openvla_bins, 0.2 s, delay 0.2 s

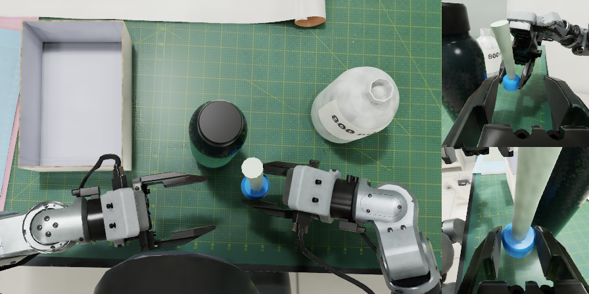R 42 50 661, -91 -12 39, 19 -97 15, 35. L -21 68 599, 98 -12 13, 14 98 -14, 51. Camera 784, 5 -10 -99

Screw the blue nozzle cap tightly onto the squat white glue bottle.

134 122 124 126 128 129 0 135 130 133 129 130 124 157
